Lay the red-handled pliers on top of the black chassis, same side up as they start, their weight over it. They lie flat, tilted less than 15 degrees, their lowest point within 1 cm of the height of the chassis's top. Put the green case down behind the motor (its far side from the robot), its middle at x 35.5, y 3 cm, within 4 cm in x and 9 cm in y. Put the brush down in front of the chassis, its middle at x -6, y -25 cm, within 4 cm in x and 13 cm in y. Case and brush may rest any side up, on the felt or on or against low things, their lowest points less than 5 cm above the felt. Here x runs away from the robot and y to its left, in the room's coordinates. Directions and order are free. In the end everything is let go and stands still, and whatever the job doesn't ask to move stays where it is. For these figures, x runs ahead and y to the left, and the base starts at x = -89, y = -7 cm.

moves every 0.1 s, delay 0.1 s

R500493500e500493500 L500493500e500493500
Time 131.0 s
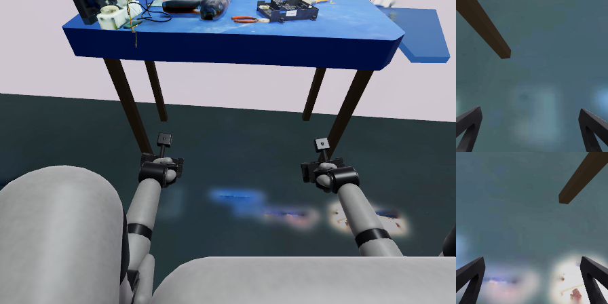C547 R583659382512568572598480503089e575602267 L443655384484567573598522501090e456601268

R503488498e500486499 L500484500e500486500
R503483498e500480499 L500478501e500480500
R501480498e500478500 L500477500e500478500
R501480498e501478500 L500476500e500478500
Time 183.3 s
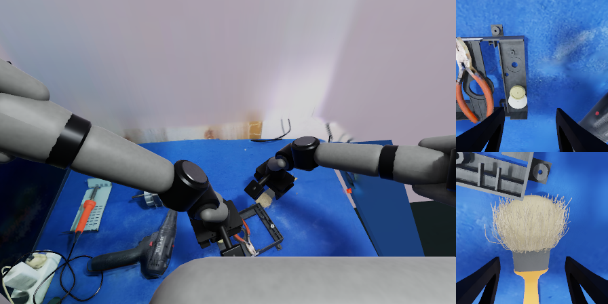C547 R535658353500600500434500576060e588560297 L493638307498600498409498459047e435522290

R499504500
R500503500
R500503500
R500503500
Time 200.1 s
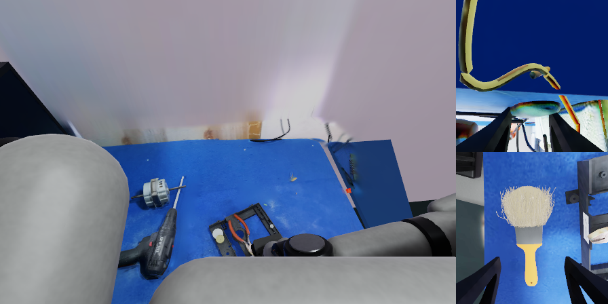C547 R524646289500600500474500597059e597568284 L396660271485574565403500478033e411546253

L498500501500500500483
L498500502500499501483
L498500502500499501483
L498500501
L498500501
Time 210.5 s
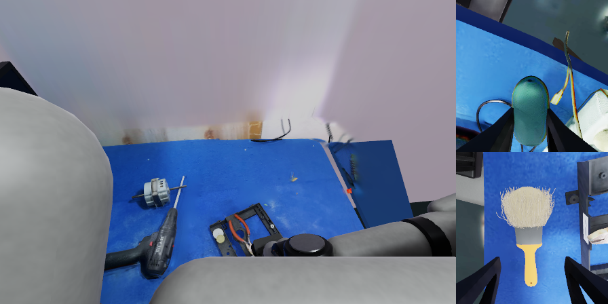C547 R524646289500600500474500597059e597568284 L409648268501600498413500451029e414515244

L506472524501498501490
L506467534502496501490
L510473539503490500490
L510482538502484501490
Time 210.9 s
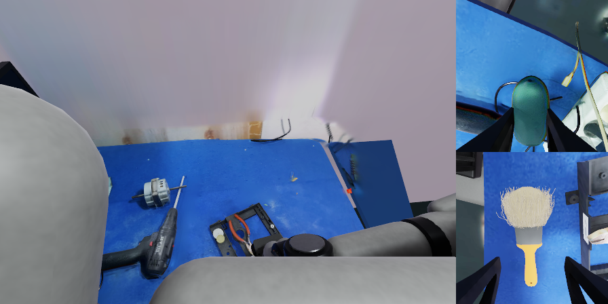C547 R524646289500600500474500597059e597568284 L413637278500600499416499446029e415512241

L508490527501487500490
L510492530502487500490
L510491536502484501490
L511491534502488500490
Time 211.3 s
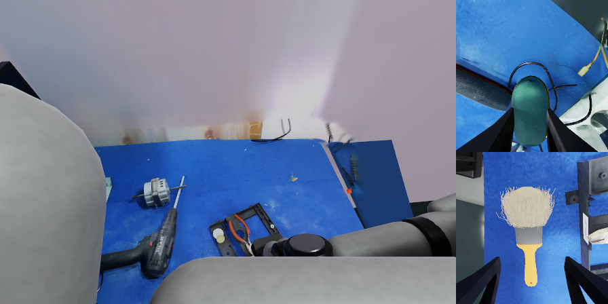C547 R524646289500600500474500597059e597568284 L416635288499600497429498430029e415512243

L511493533502490500490
L511495534501487500490
L513494540502488500490
L514495540503489500490
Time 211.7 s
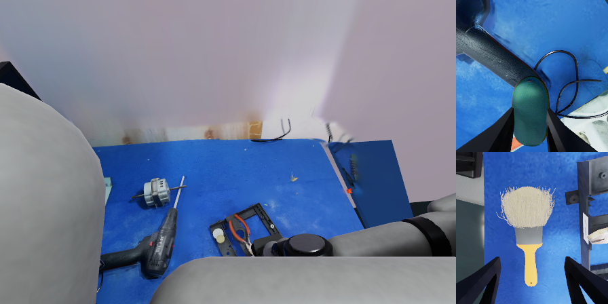C547 R524646289500600500474500597059e597568284 L421633300499600498441498420029e414514247

L513496538502489500490
L514497539501489499490
L510497529501493499490
L507498528501492500490
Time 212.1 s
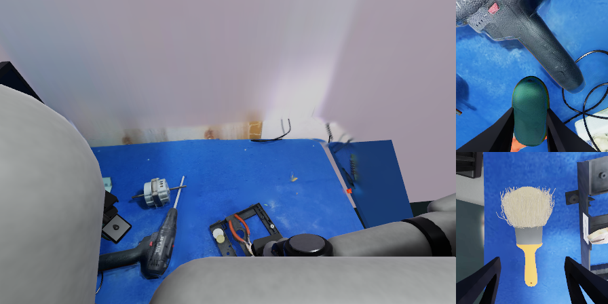C547 R524646289500600500474500597059e597568284 L427633313501600499450500413029e413519254

L508498532501489501490
L512497541502489500490
L511498527501493499490
L508498526501492500490
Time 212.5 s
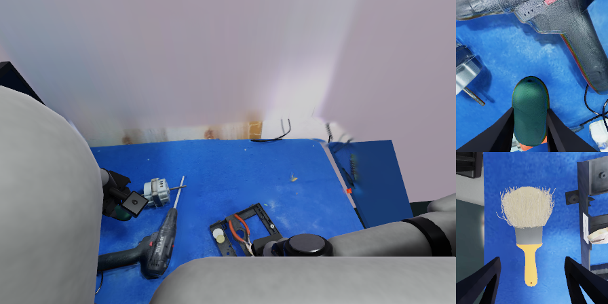C547 R524646289500600500474500597059e597568284 L431633325500600500460500408029e413523260

L509499530500489500490
L513497539501489499490
L511497528501492499490
L510498526500492500490
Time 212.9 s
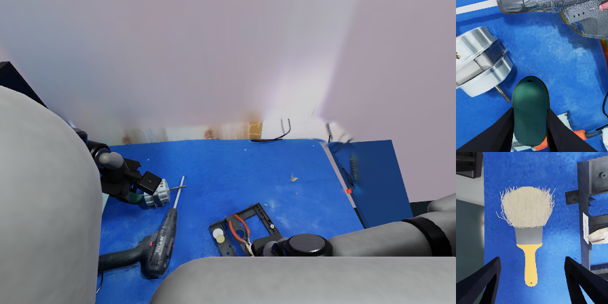C547 R524646289500600500474500597059e597568284 L435633336500600500472500404029e414528267

L510500530500489500490
L514498539501489499490e505521521
L512497526501493499490e503515514
L510500523500492499490
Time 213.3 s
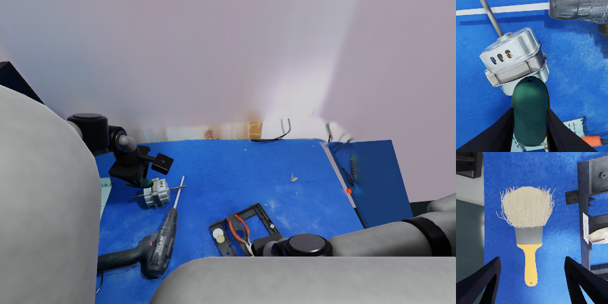C547 R524646289500600500474500597059e597568284 L440632349501600501483501401029e416535275

L509503526499489500490
L514498537500488499490
L514496527501493498490
L512497526501492499490
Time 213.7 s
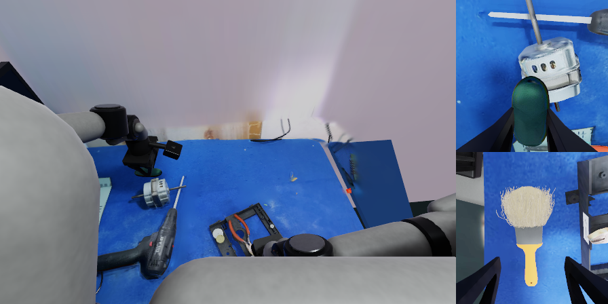C547 R524646289500600500474500597059e597568284 L444633359500600500495500400029e420541282

L510498530500489500490
L515496538501489499490
L513496527501493499490
L510503525501492500490
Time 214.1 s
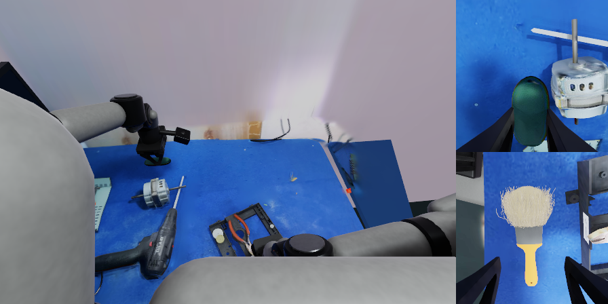C547 R524646289500600500474500597059e597568284 L448634369501600499508499400029e427547290

L508510529500490500490
L511510530501490500490
L513521517500495499490
L507531508
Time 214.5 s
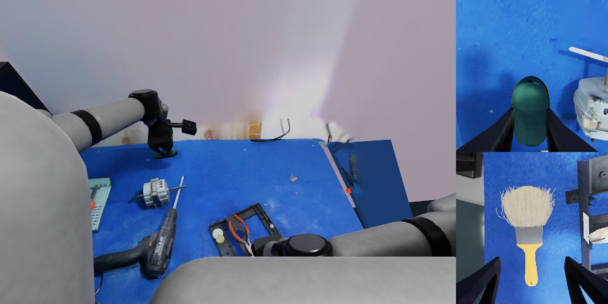C547 R524646289500600500474500597059e597568284 L451639379500600499519499402029e436553297

L501526503
L500526503
L502528506
L502523505
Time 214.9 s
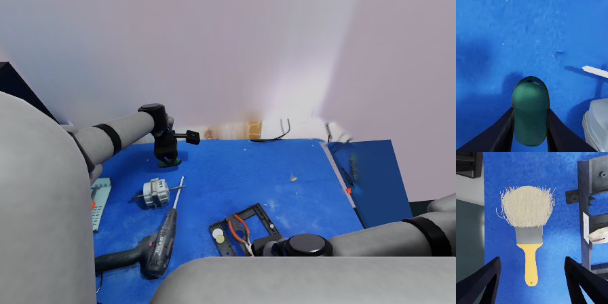C547 R524646289500600500474500597059e597568284 L450651380500600499519499402029e442560300

L503518500
L501511504
L499505506
L499504505
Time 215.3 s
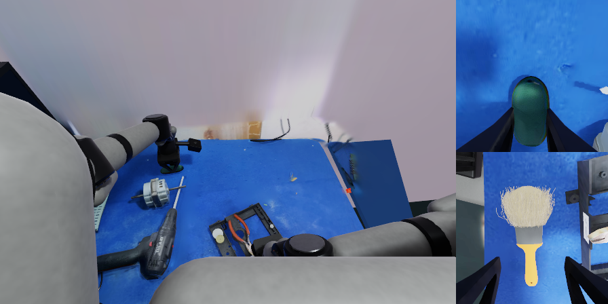C547 R524646289500600500474500597059e597568284 L451658379501600498519498402029e446563301

L500503504
L499502503
L499499504502499500518
L498498504502499500518
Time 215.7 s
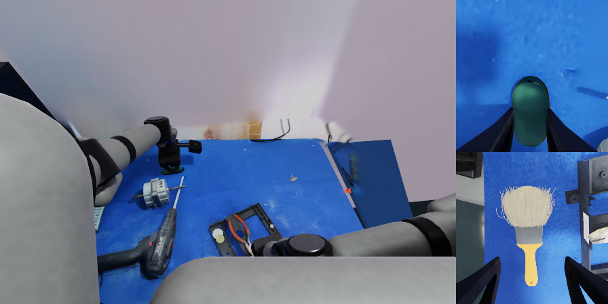C547 R524646289500600500474500597059e597568284 L451660378501600498519497402031e447564301

L498497504502499500514
L498497504
L497497504
L497498504
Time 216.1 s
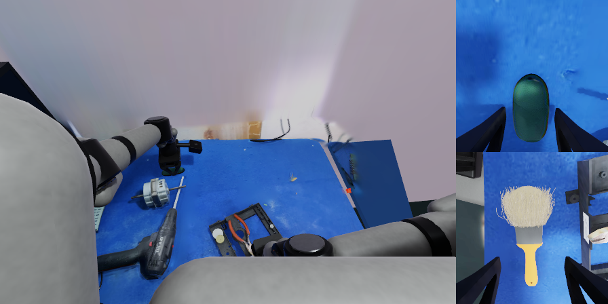C547 R524646289500600500474500597059e597568284 L451660379501600498519498402045e447564301

L499498503
L499492501
L500486501
L499472500
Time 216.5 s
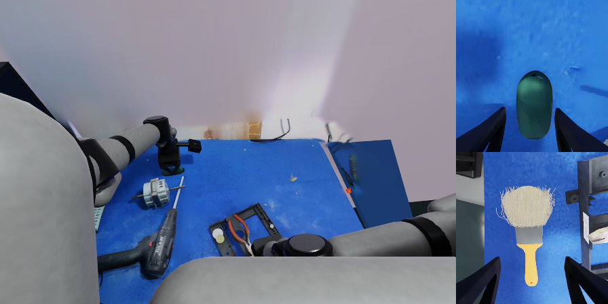C547 R524646289500600500474500597059e597568284 L451658379501600499519499402045e445562300

L498459501
L496448501500499500516
L495443500500499500516
L496464499499499500509
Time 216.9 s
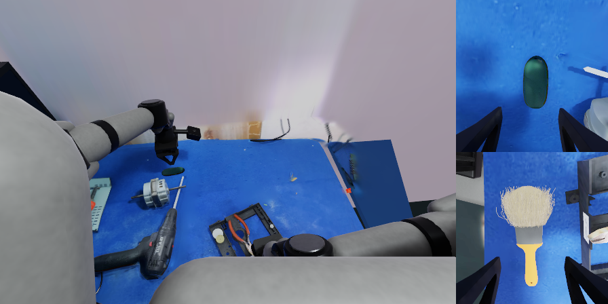C547 R524646289500600500474500597059e597568284 L451640380501600501519500402060e439555299

L496487499
L500502494
L500503494
L500501495
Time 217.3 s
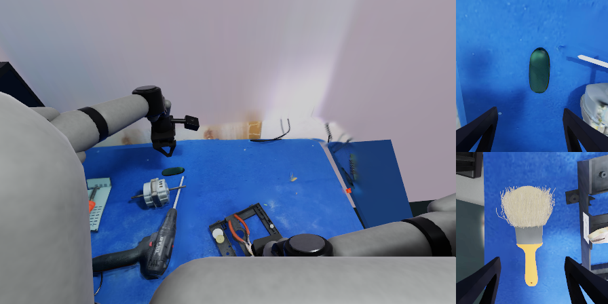C547 R524646289500600500474500597059e597568284 L451636381500600502519501402060e436551298

L500501496
L500501497
L500500498
hold
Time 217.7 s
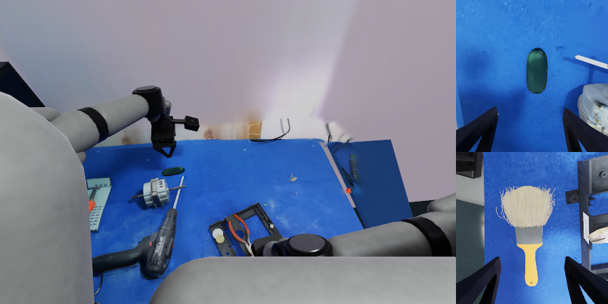C547 R524646289500600500474500597059e597568284 L451636380501600500519500402060e436551298

hold
hold
hold
hold
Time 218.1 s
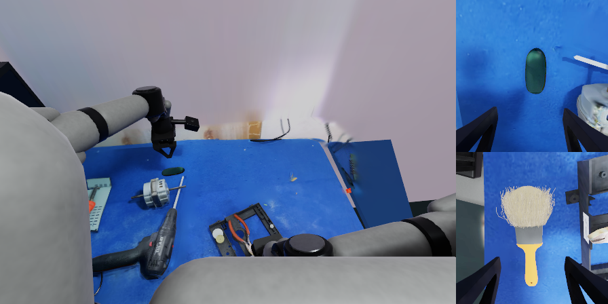C547 R524646289500600500474500597059e597568284 L451636380501600500519500402060e436551298

hold
hold
hold
hold
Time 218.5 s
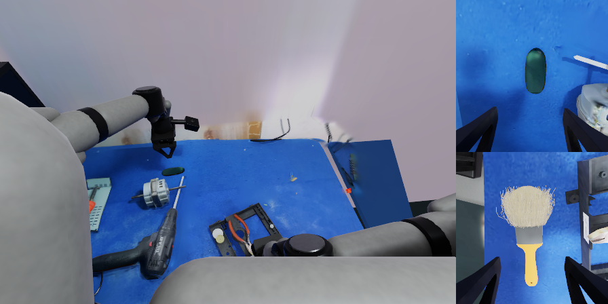C547 R524646289500600500474500597059e597568284 L451636380501600500519500402060e436551298

hold
hold
hold
hold
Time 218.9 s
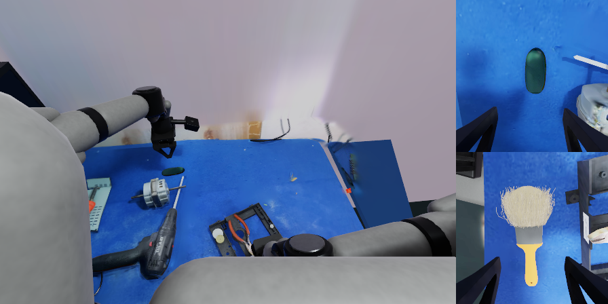C547 R524646289500600500474500597059e597568284 L451636380501600500519500402060e436551298

done
